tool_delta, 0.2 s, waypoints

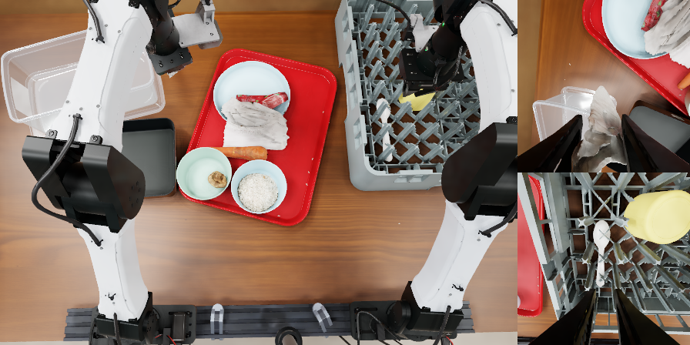R 307 629 372, 0 100 -1, 100 0 1, 22. L -162 594 424, -1 96 28, 37 27 -89, 41. Camera 789, 0 95 30, 100 0 0

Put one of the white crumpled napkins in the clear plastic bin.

R500500500500500500501 L473470499505504477495
